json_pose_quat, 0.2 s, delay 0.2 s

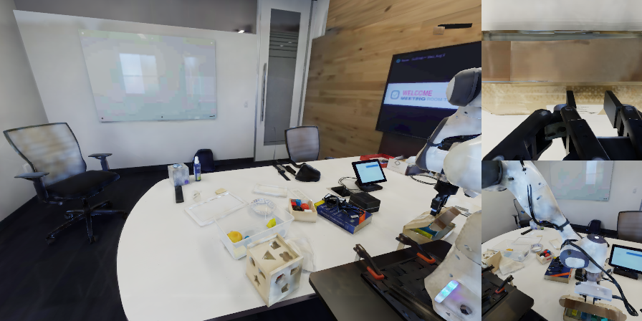R 338 -526 126, 0 0 -100, -22 98 0, 34. Camera -149 619 671, 90 -28 -35, -29 -96 2
{"arm": {"position": [0.338, -0.526, 0.126], "rotation": [0.002, -0.110, 0.994, 0.001], "gripper": 0.034}}

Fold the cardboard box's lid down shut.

{"arm": {"position": [0.316, -0.529, 0.085], "rotation": [0.000, -0.114, 0.994, 0.000]}}
